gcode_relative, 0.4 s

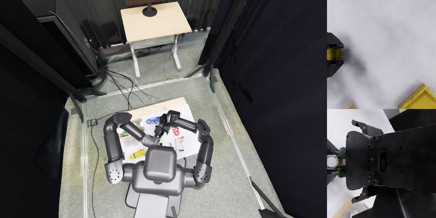R 282 43 102, -61 22 -76, 35 94 0, 21. L 246 57 42, 18 -6 -98, 36 93 0, 19. Camera 66 -6 1294, 38 2 -92, 8 -100 2

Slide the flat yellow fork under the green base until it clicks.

T1 G91 G1 X0.0 Y0.0 Z0.0 A0.1 B0.0 C-0.1 S0.0
T2 G91 G1 X3.1 Y-1.8 Z-0.1 A0.0 B0.0 C0.0 S13.1
